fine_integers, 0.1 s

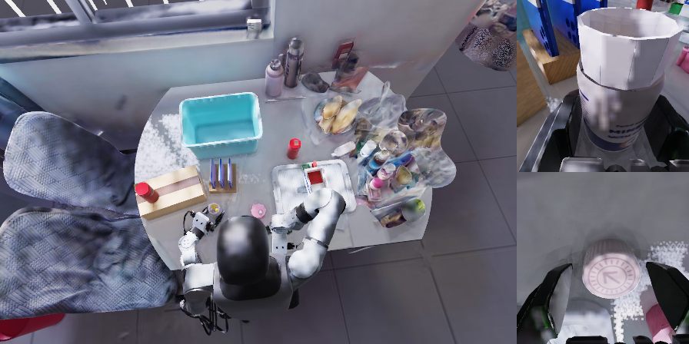R 153 -101 17, -1 -1 -100, 10 99 -1, 64. L 255 124 26, 75 -62 -22, -63 -77 1, 46. Camera -21 -20 1068, 37 -2 -93, -8 -100 -1
15329,-10115,1707,-1640,-31276,140,6417,25460,12372,2606,20440,-7238,16328,4570

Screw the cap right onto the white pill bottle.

15440,-10125,1315,-1581,-31300,132,6394,25460,12372,2606,20440,-7238,16328,14
